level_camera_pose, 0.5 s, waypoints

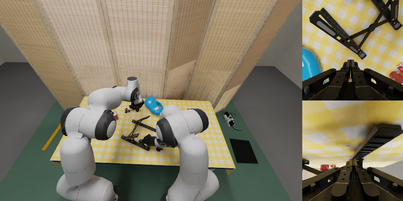R -60 1028 488, -84 50 23, -27 -1 -96, 1. L -98 878 702, 6 100 -4, -92 4 -39, 1. Camera 1064, 2 73 68, 100 -2 0
R485757372416550523473499404001 L475719425506600496408504461001

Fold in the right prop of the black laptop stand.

R469756374417550523474500403000 L478723423506600494401505488000
